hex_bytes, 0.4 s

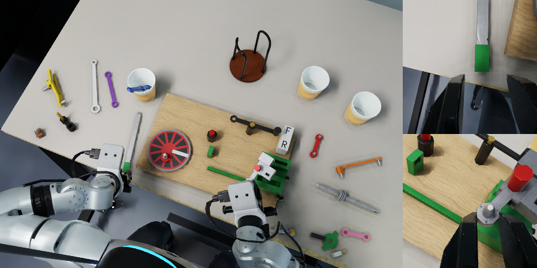R 106 818 164, 9 54 84, 94 -31 10, 16. L -195 892 212, 7 87 49, 99 0 -14, 34. Camera 944, 0 94 33, 100 0 0

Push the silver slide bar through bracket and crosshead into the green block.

8104E4A04CD280B881FFF800800800800800800927
